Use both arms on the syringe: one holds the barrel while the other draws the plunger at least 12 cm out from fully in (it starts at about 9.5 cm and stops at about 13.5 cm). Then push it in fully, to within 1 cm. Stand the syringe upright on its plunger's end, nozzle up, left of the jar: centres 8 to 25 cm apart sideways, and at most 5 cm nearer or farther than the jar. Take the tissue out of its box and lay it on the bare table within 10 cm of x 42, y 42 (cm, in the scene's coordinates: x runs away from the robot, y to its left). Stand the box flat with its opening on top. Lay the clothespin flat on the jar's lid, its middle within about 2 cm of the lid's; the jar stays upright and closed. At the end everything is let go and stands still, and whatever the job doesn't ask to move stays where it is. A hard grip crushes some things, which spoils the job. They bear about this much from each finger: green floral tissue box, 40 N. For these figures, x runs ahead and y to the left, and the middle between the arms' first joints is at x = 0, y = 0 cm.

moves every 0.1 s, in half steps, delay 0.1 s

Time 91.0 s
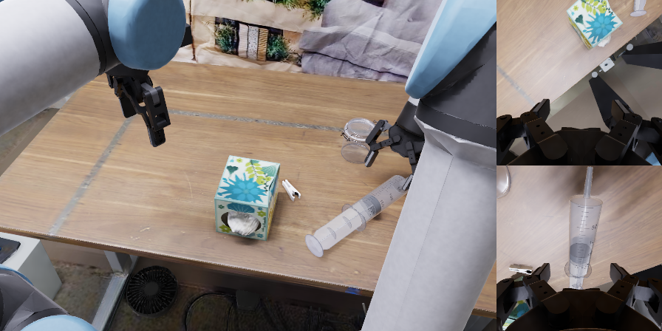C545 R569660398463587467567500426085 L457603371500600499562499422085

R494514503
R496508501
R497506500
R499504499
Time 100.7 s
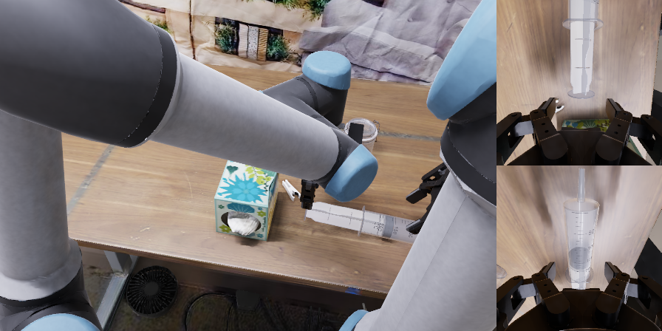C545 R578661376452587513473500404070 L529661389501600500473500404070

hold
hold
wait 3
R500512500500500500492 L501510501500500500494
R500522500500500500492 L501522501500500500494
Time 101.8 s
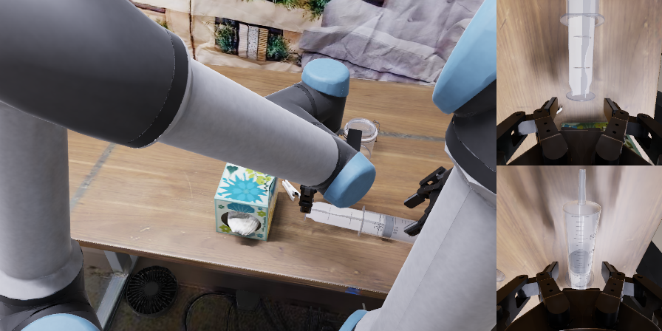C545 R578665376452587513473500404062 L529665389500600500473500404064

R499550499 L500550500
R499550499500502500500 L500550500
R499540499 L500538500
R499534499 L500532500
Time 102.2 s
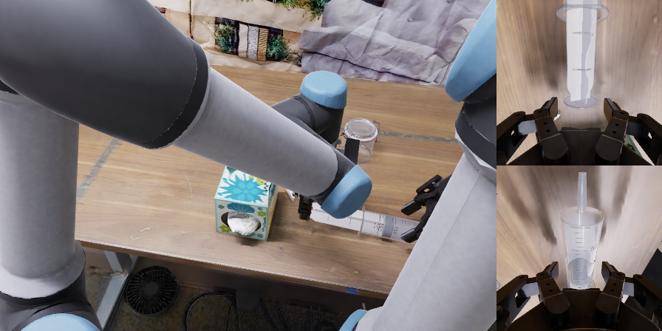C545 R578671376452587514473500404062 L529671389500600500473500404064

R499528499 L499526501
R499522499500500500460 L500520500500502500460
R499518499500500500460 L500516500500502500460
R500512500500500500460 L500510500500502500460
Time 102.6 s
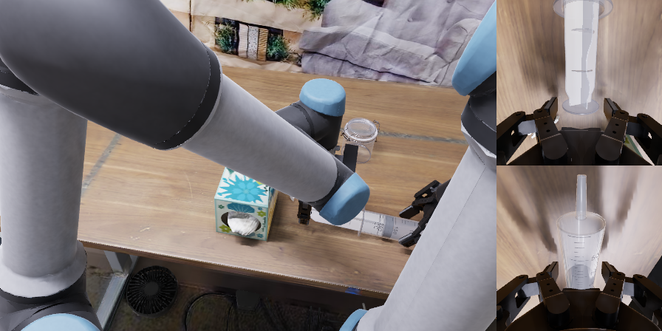C545 R578674376452587514473500404062 L529674389500600500473500404064

R500508500 L500506500
R500506500499500501460 L500504500500500500460
R500502497499500501460 L499504501500500500460
R503492497499500501460 L492494503499500501460
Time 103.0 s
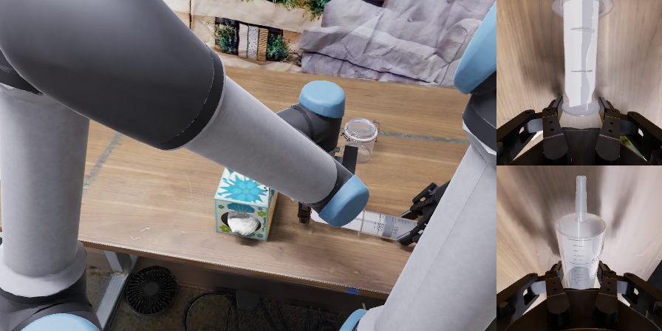C545 R578674376452587514473500404046 L529674389501600500473500404048

R507484496499500501460 L486484506499500501460
R510474496 L479474507
R513466496 L475464509
R514462497 L475458511
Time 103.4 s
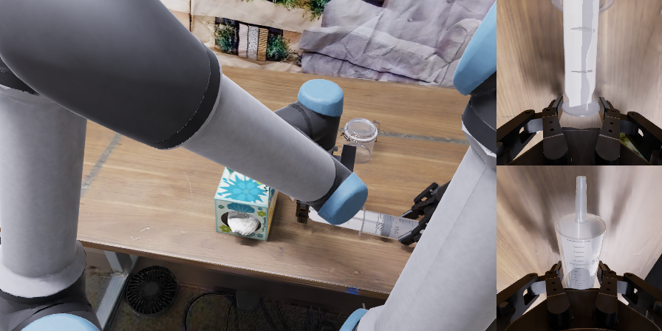C545 R578672375452586514472500404046 L527672389500600499472499404048

R514460497 L475454511
R514462497 L476458510
R513468499 L482464510
R511474500 L486470509
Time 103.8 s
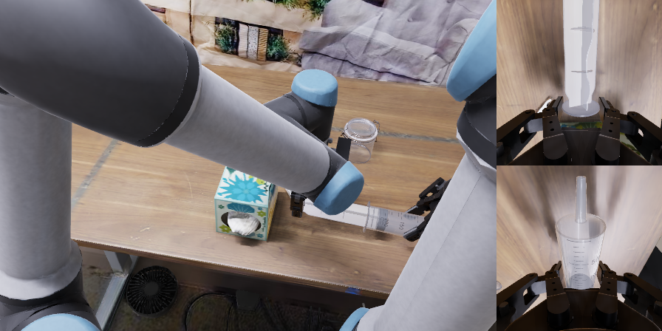C545 R579668374451586513472499404046 L525668390500600499472499404048

R507482501 L490478507
R506488503 L494484506
R504492501 L497488506
R504496501 L500490506
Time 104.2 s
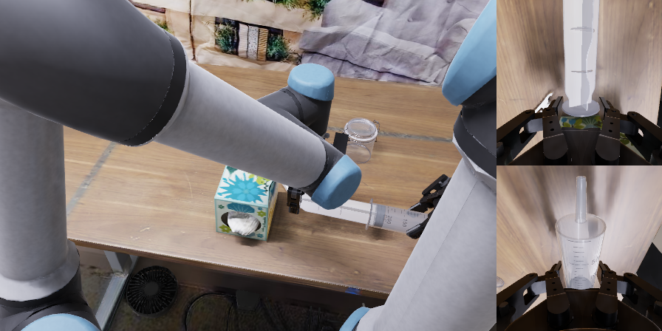C545 R580666374451586513472499404046 L523667390500600499472499404048

R504496501 L500492506
R504498501 L500492506
L501494504
L501496504
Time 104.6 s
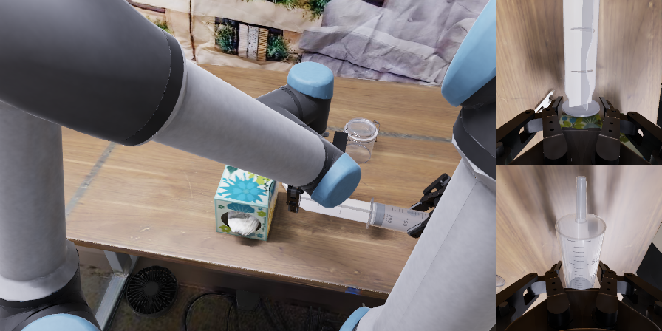C545 R580666374452586514472500404046 L523666391500600499473499404048

hold
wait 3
R492494500 L511494497
R487488501 L520486494
R482482504 L528480491
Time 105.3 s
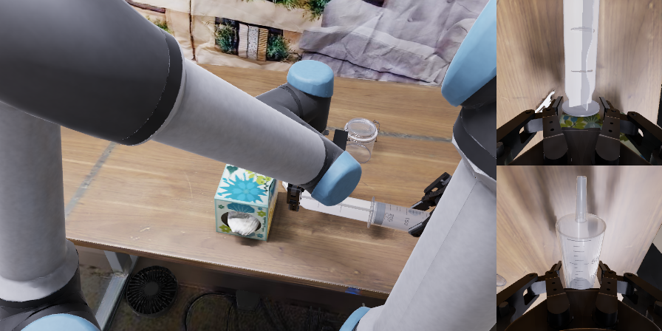C545 R581665375452587514472500404046 L524665391500600499473499404048

R476476504 L535476490
R473474504 L540474488
R472472506 L542474486
R472472506 L542474486
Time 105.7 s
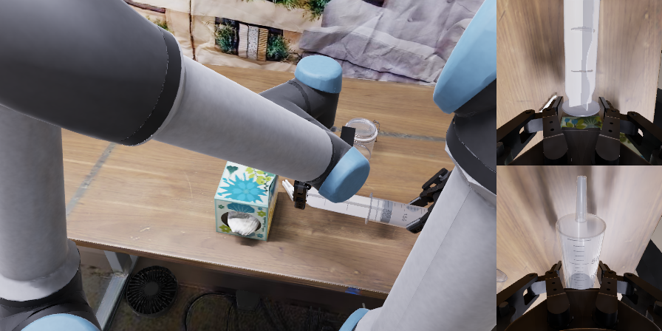C545 R578662376452587514472500404046 L528662390500600499473499404048

R470472504 L544472484
R476478504 L535478487
R475478503 L535478487
R473478504 L537478488
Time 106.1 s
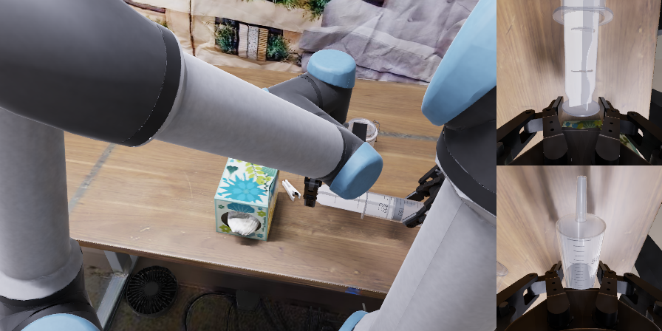C545 R576659376452587514472500404046 L532659389500600499473499404048

R473476504 L540476488
R472474506 L541476487
R470474504 L542474486
R470474504 L544474484
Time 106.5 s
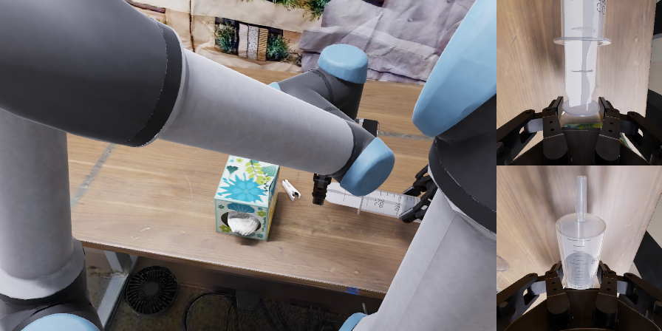C545 R574656377452587514472500404046 L536656387500600499473499404048

R469474506 L544474484
R469472506 L545474486
R473478504 L537478488
R477482503 L531482489
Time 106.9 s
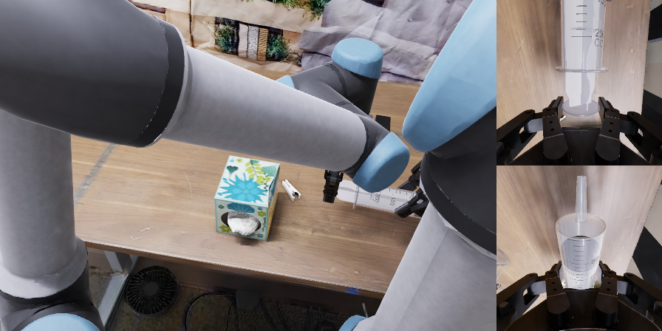C545 R571652378452587514472500404046 L541653386500600500473500404048

R479484502 L527486490
R483490500 L523490491
R486494500 L517494494
R489496500 L511498494
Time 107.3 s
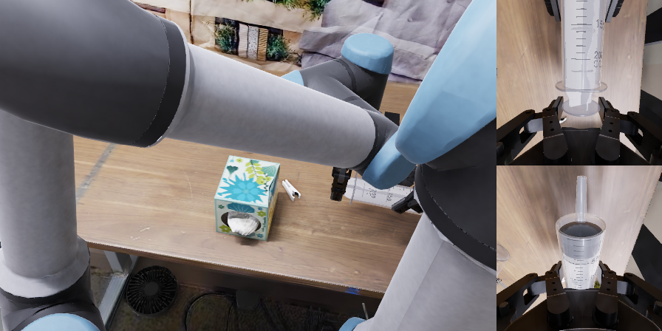C545 R570651378452587514472500404046 L543651386500600500473500404048

R490498499 L510500496
R491500497 L507502496500500500524
R493500499 L507502496500500500524
R493502499 L507502496500500500524
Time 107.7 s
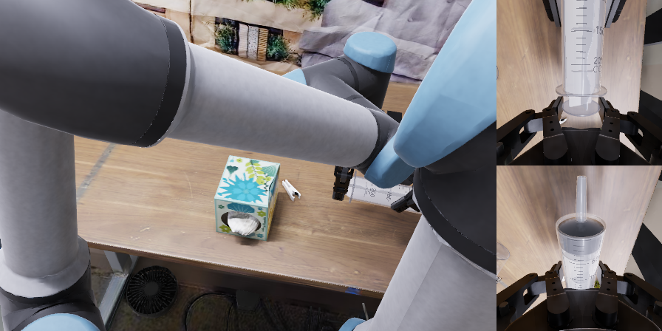C545 R569650378452587514472500404046 L543651385500600500473500404048

R493502499 L506502497500500500524
R493502499 L503492497500500500523
R493502499 L500486497500502500509
R496502499 L494478497
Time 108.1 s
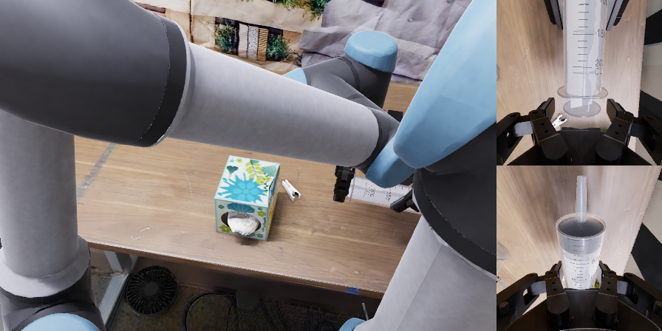C545 R569650378452587514473500404046 L544650386500600500473500404072

L493474499
L490472499
L490474499
L490474501
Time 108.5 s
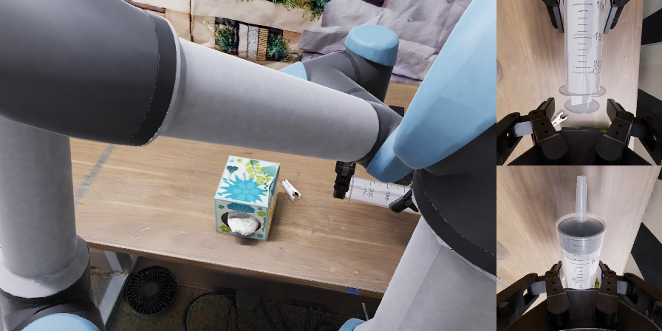C545 R568650378452587513473500404046 L543646385500600500472500404072

L490476501
L490478501
L490482501
L492484500
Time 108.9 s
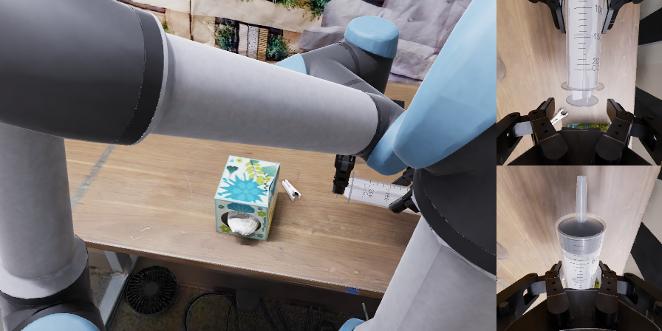C545 R568651378452586513473500404046 L542644386500600500472500404072

L492486500
L493486501
L493488501
L493490501
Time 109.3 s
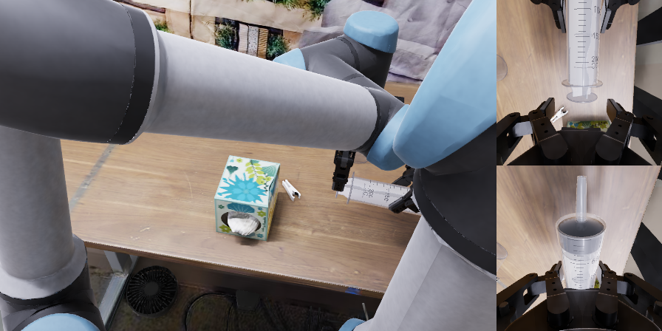C545 R568651378452586513473500404046 L542642386500600500472500404072

L493490501
L493492501
L494492500
L494492500
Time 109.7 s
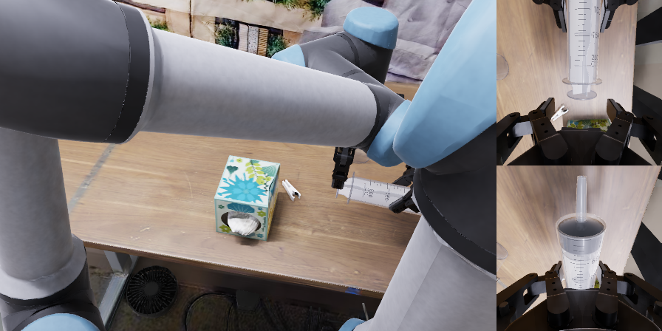C545 R569651378452587514472500404046 L542641386500600500472500404072

L494492500
L494492500
L493492501
L493492501
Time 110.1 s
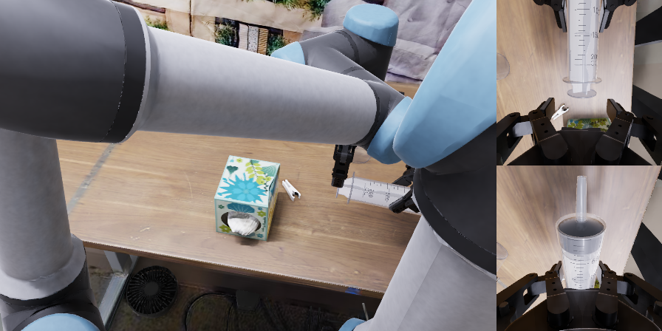C545 R569651378452587513473500404046 L541640386500600500472500404072

L493494501
L494494500
L494494500
L494496500
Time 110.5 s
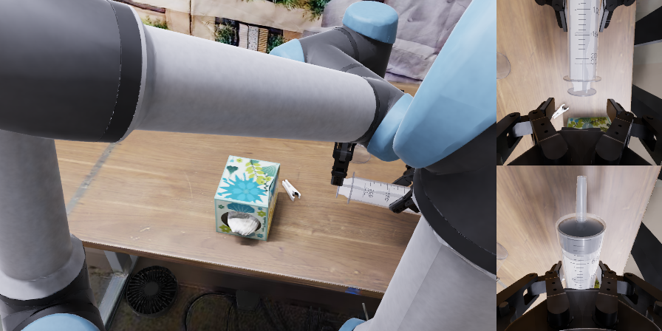C545 R569651378452587513473500404046 L541639386500600500472500404072

L494498500
L494498500
L494500500
L496500499
hold
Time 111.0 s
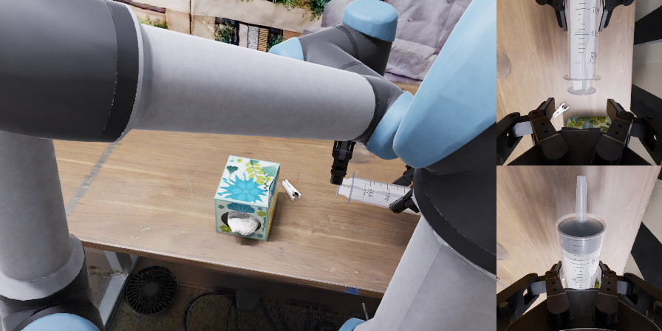C545 R569651378452587513473500404046 L541638386500600500472500404072

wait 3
L497502497500498500500
L490500490501492501500
L479494482503482500500
L466490469506470500500
L452486458507460499500
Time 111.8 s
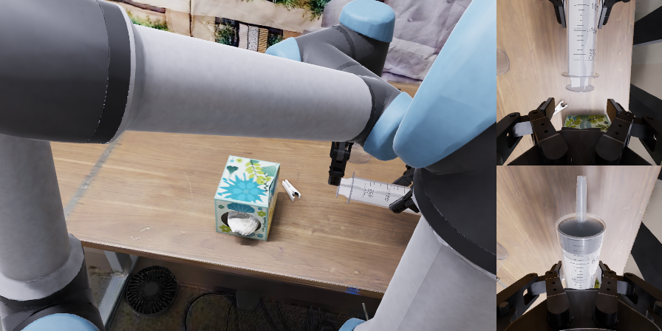C545 R569651378452587513473500404046 L539638385500600500477500403072

L439486445508448497500
L425486437510440496500
L415490430510432496500
L405494426511426494500
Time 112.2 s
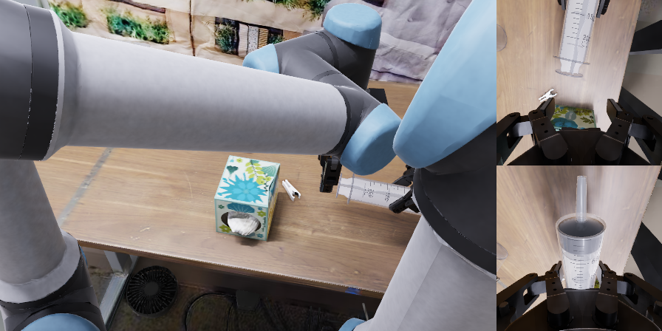C545 R569651378452587513473500404046 L529636377500600504503504400072

L398500424513422493500
L395506424511418491500
L394512428513418490500
L395518433511420489500
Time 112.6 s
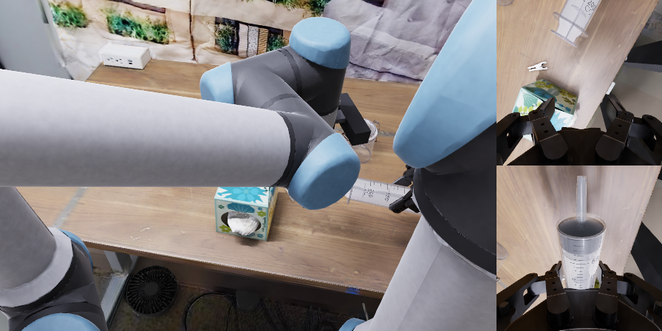C545 R569651378452587513473500404046 L518636369501600509532508405072

L398524438510422487500
L405528445510428487500
L415530452508434489500
L428530459508444489500
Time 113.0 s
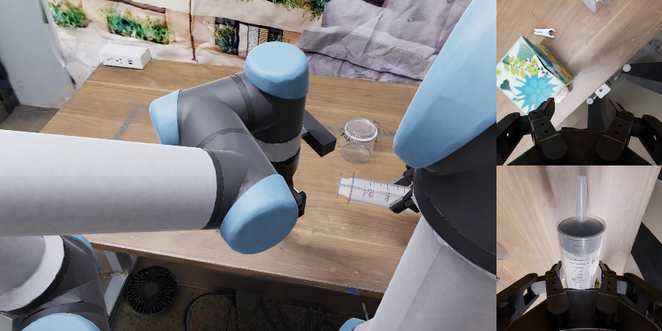C545 R569651378452587513473500404046 L505639362502599513560509421072

L443526469507454490500
L460520478504468493500
L474514486503480494500
L487508493501488496500
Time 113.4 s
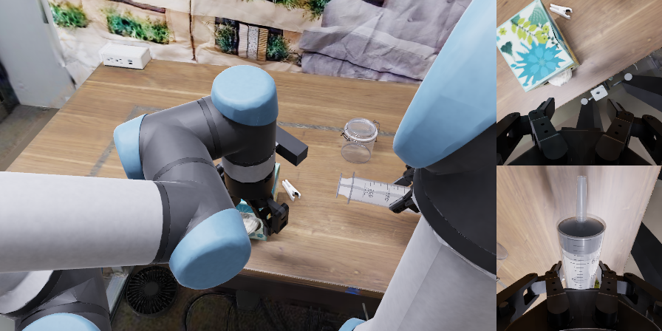C545 R569651378452587513473500404046 L498642358503599516574509433072

L496504496501494499500
hold
hold
L501508501501494499500
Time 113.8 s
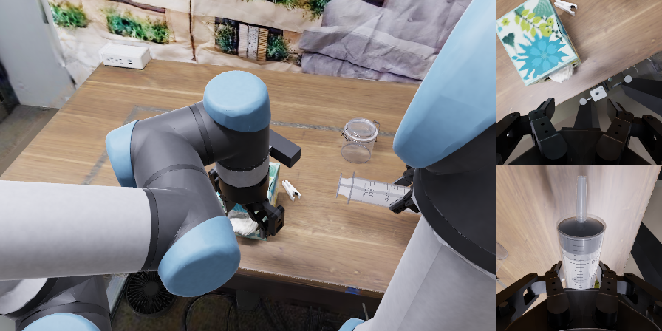C545 R569651378452587513473500404046 L497643358503599517576508435072

L496532510503478494500
L489560520504458490500
L478588528507438484500
L466602534507424482500
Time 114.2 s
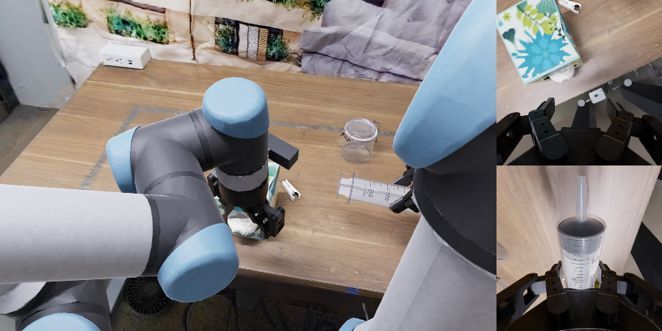C545 R569651378452587513473500404046 L497649360504598519585506447072

L459602533507422482500
L461584526506434483500
L470558516504452487500
L480534509501472493500
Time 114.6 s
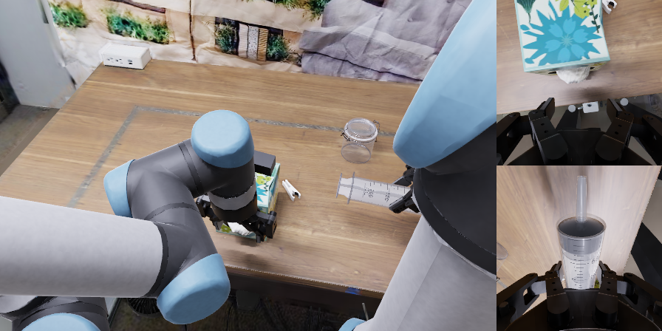C545 R569651378452587513473500404046 L493658363505597523596501471072

L489518506501484496500
L494510503501492499500
L497506503
L497504503
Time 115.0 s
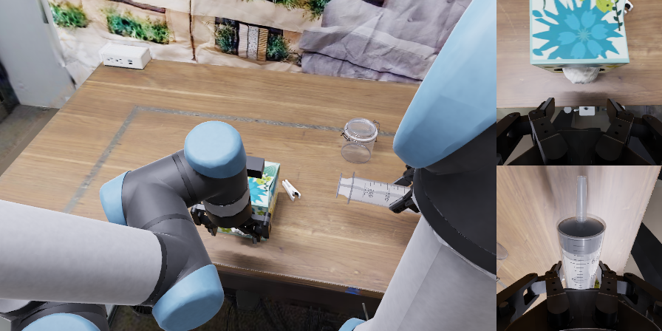C545 R569651378452587513473500404046 L491660363506597524597500478072

hold
hold
hold
hold
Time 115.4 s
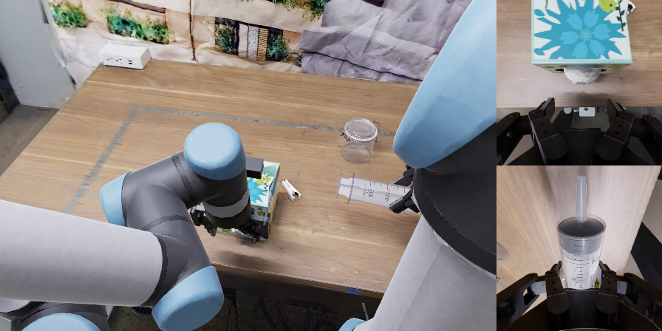C545 R569651378452587514473500404046 L491661363505597524598500478072

hold
R500500503501498499490
R500500514507492496490
R502502533517482491490
R502504555528470486490
R502506578539458480490
R499504600551444474490
R494504620561434467490
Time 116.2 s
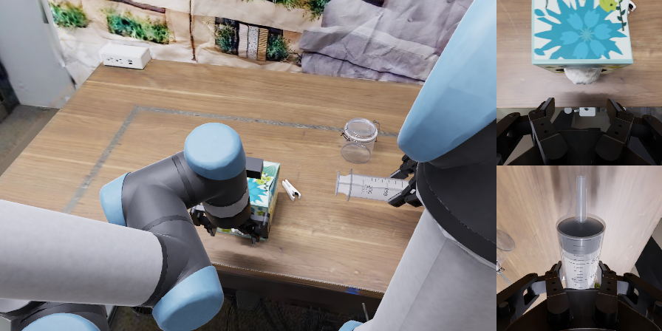C545 R569651387456588519490517402046 L491661363505597524598500478072

R484500639569422461490
R473498650578414456490
R458494661583406450490
R444490664587402446490
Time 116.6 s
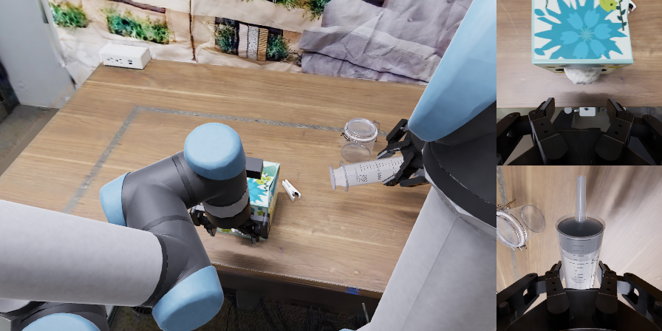C545 R567651402462587531522541411046 L491661363505597524598500478072

R429484666589398442490
R413480662592398439490
R399476656593398434490
R386472643594400433490
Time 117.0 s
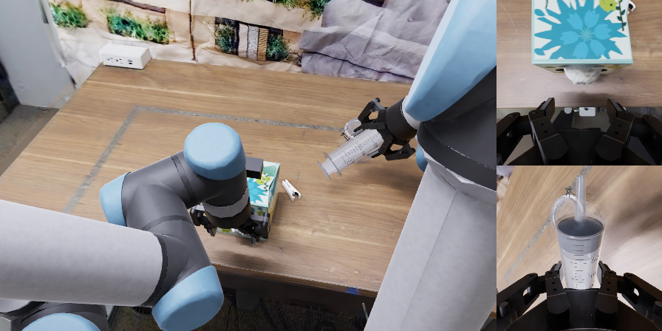C545 R559649422466581547565557450046 L491661363505597524598500478072

R376470631593404432490
R369470612592408433490
R366470595587416434490
R367472577583422439490
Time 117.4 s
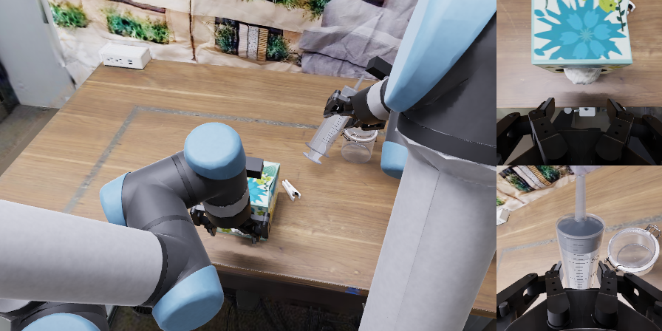C545 R542645439464567565591541508046 L491661363505597524598500478072

R374474561576432443490
R384476546569442450490
R398480534559452457490
R417484522548462466490
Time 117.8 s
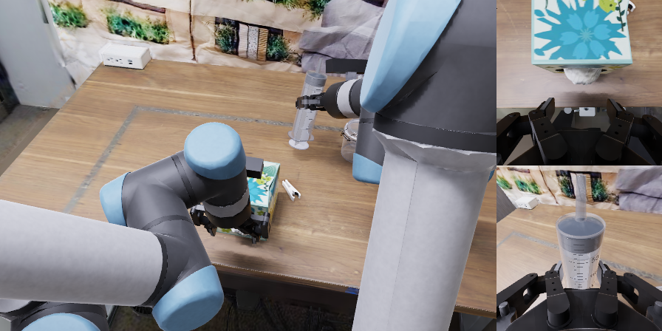C545 R529642445460555573591513540046 L491661363505597524598500478072

R438490514535472476490
R459494507521482484490
R476498504511490491490
R487500501507494496490
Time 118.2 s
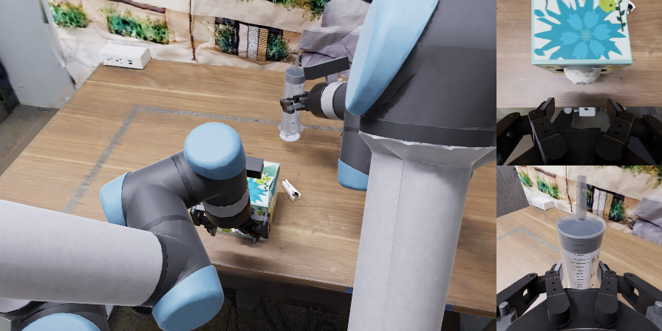C545 R523640447457550575587501549046 L491661363505597524598500478072

R493502501
R496502499
R497502500
hold
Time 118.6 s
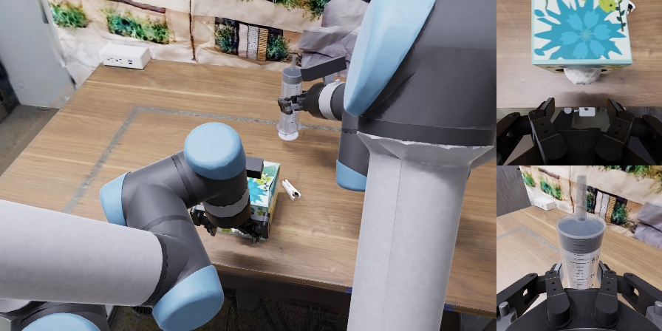C545 R522640447457549576587500550046 L491661363505597524598500478072

hold
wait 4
R500512500
R500524500
R500536500
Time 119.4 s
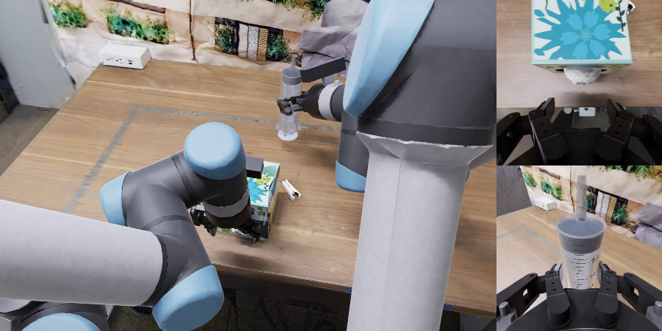C545 R522641447457549576587500550046 L491661363505597524598500478072

R500542500
R501548499
R501550499
R501542499
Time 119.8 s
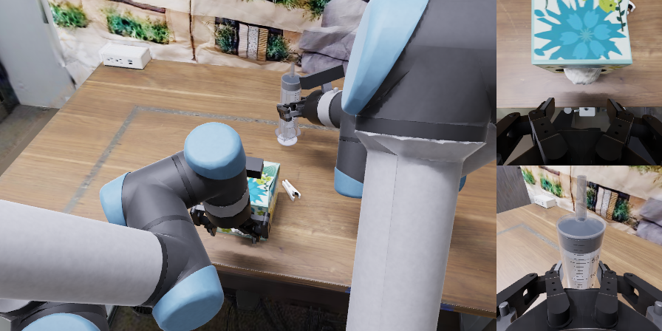C545 R522646447457549576587500550046 L491661363505597524598500478072

R501536499
R501528499
R501522499
R501516499
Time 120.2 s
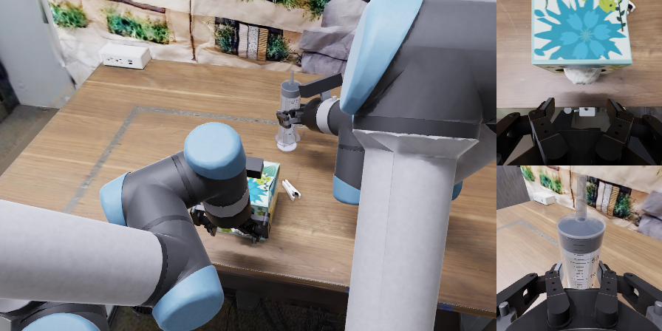C545 R522650447457549576587500550046 L491661363505597524598500478072

R501512499497502500526
R501508499499502501526
R501506499500502500526
R500504500500500500526
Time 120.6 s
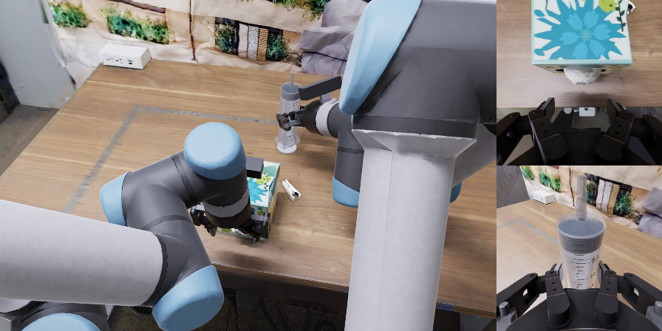C545 R522651447457549576587500549046 L491661363505597524598500478072

R500504500500500500526
R500504500499500499513
R503494491
R507484484
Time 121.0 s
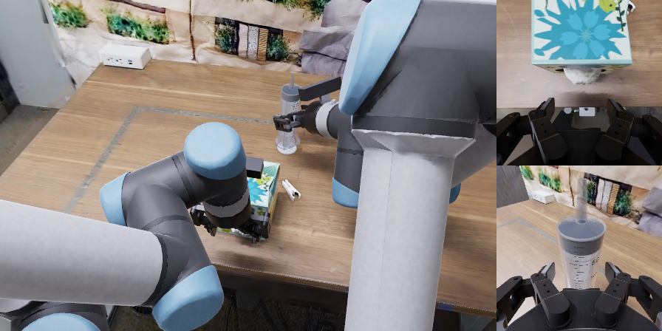C545 R522652447457549576587500549072 L491661363505597524598500478072

R511474477
R515466473
R518462473
R520460472
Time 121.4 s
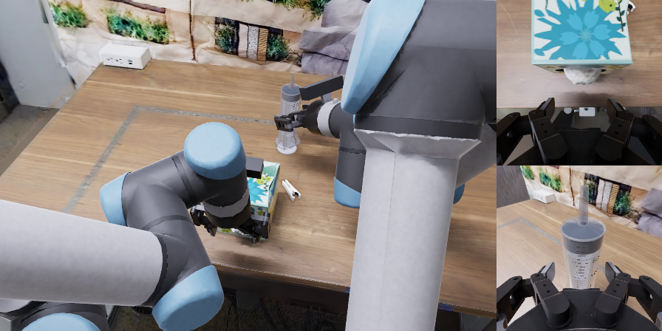C545 R523649444457550575587500549072 L491661363505597524598500478072

R521460470
R521458470
R517466474
R517466474
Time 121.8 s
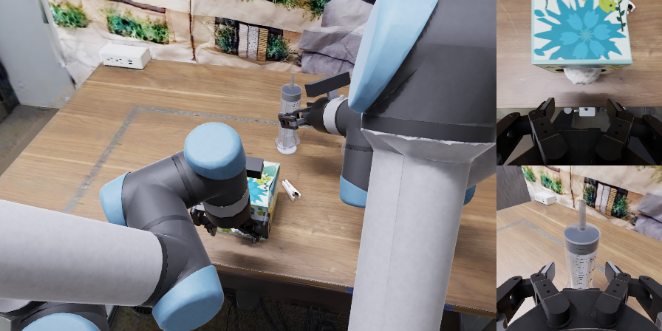C545 R525645441457550575587500549072 L491661363505597524598500478072

R517466474
R518464473
R520460472
R518460470
